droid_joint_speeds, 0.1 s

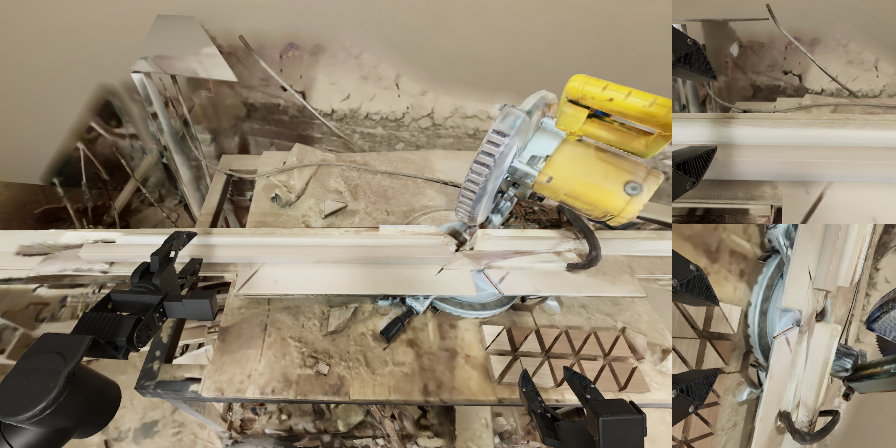R joints 13 -10 5 -153 39 66 49, 438 -204 158, 82 26 -52, 44 -86 26, 59. L joints 59 37 39 -148 -38 36 -23, 354 503 186, 85 33 -40, -36 -18 -92, 61. Camera 131 48 749, 57 29 -77, 45 -89 0

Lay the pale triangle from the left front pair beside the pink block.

[0.26, 0.33, -0.39, 0.16, -0.39, -0.31, 0.02, 0.46, 0.00, 0.00, 0.00, 0.00, 0.00, 0.00, 0.00, 0.43]
